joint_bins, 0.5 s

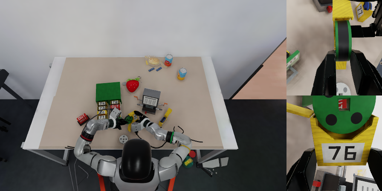R joints -62 -47 69 -22 -6 31 14, 331 35 100, 60 68 -42, 47 13 87, 62. L joints -36 62 -4 -16 -96 71 -2, 285 95 117, 39 -70 -60, -59 -69 42, 17. Camera -108 -15 1107, 51 1 -86, 5 -100 2

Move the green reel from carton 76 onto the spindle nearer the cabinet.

147 93 108 114 140 108 114 178 146 141 146 120 127 128 115 42
